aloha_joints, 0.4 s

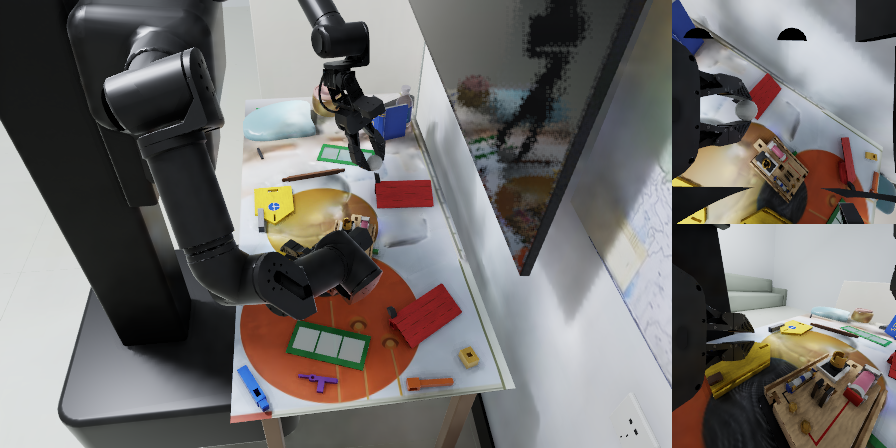R joints -19 -37 57 -86 -55 57 47, 154 -28 60, -49 74 -47, 38 -31 -87, 17. L joints -88 59 -116 -121 78 48 24, 395 187 161, 37 -12 -92, -81 -53 -26, 43. Camera 194 -895 1032, 7 70 -71, 100 -9 0
[-1.530, 1.032, -2.018, -2.107, 1.364, 0.833, 0.411, 0.40, -0.338, -0.647, 0.992, -1.501, -0.951, 1.002, 0.824, 0.15]

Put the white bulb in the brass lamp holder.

[-1.425, 1.119, -2.025, -2.204, 1.320, 0.627, 0.455, 0.00, -0.338, -0.647, 0.992, -1.501, -0.951, 1.002, 0.824, 0.15]
